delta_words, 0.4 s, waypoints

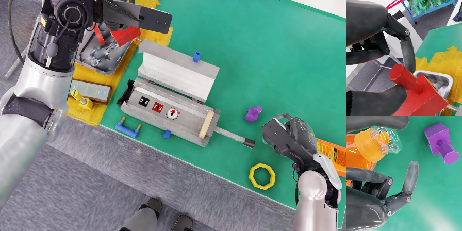R 301 664 157, -49 78 39, 57 -6 82, 42, tips 45 120 113, 52 133 149, 32 95 72, 10 104 72, -13 111 70. L -115 486 404, -2 99 10, -19 9 -98, 16, tips 38 -127 86, 44 -126 146, 18 -97 70, -3 -104 71, -18 -108 68. Camera 759, 0 96 28, 100 0 0

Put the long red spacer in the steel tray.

R up 1 close 2 L left 68 down 29 away 73 tipaway 3 ccw 21 tipright 1 close 8t500500501i500500500
